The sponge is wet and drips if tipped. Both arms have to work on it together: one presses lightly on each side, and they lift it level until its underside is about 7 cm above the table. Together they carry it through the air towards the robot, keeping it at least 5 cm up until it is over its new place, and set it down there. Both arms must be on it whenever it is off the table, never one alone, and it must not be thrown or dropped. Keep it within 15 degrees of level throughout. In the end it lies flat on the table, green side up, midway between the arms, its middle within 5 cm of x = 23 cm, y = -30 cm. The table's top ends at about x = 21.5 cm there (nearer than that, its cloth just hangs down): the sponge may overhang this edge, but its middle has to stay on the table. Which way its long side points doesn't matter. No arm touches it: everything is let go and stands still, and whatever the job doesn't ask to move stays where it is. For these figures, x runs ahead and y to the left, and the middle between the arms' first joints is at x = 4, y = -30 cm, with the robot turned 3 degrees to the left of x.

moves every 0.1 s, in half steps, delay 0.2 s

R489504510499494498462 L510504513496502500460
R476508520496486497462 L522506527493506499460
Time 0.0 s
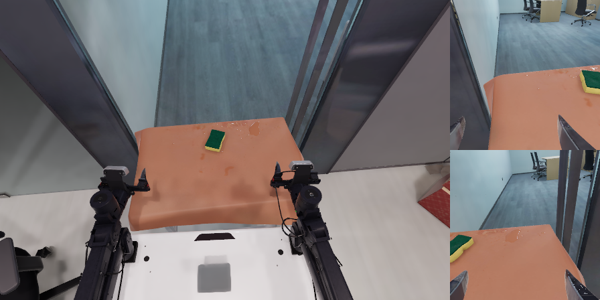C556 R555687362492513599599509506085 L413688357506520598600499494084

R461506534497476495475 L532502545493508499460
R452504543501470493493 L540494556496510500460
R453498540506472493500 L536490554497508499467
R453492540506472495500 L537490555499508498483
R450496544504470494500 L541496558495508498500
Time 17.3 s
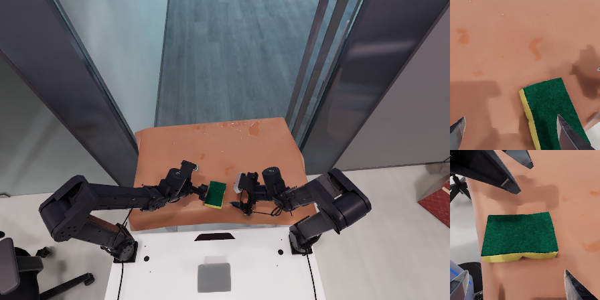C556 R504718345417551523528502596084 L471716355547569555586479453083

hold
hold
hold
hold
hold
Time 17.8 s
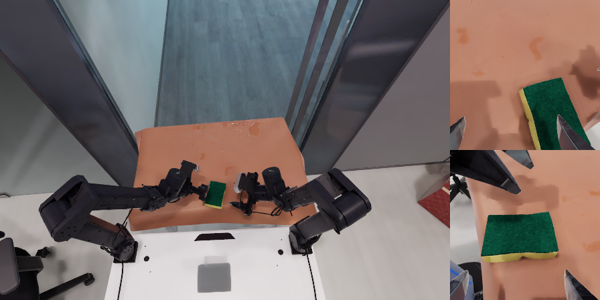C556 R504718345417551523528502596084 L471716355547569555586479453083

done
